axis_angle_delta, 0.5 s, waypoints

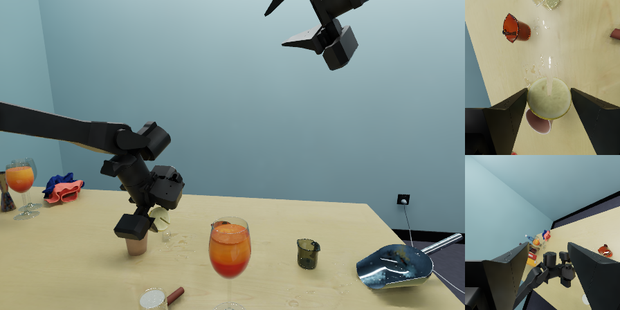R 276 -90 535, 71 67 -20, 31 -56 -77, 50. L 364 172 142, 49 -12 -86, -85 15 -50, 57. Camera -176 -57 413, 97 10 -20, 10 -100 0

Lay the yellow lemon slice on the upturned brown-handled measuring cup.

right position: 0.0 0.0 0.0; gripper: 5.0
left position: -6.9 -2.3 -2.2; rotation: -0.80 -0.02 0.60 34.2; gripper: 5.5
